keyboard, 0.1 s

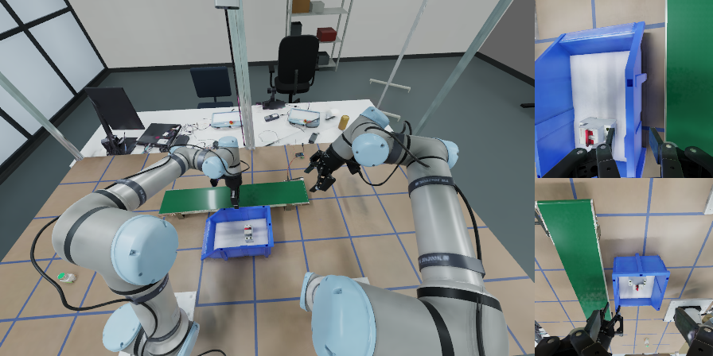R 146 597 476, -50 87 -5, 8 -1 -100, 88. L -157 805 514, 2 95 -31, -4 31 95, 45. Camera 971, -1 77 64, 100 2 0

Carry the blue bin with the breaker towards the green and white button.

R> x1 L> f9 s3 x1
